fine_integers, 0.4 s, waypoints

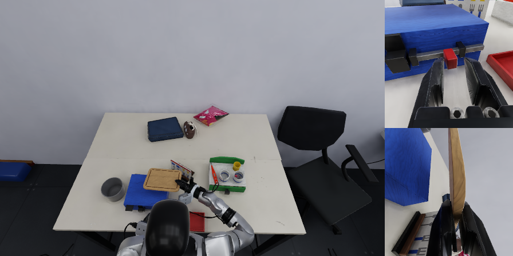R 289 9 150, 52 85 -12, 30 -5 95, 7. L 171 126 43, 95 -28 -14, -29 -96 0, 24. Camera -116 -47 1008, 66 -2 -75, -1 -100 1
28911,948,15006,9082,20379,19564,701,17064,12612,4324,22117,-3249,19260,2358

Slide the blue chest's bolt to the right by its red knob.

34092,-4269,20403,18528,19047,19887,0,17095,12686,4399,22033,-3332,19249,2424
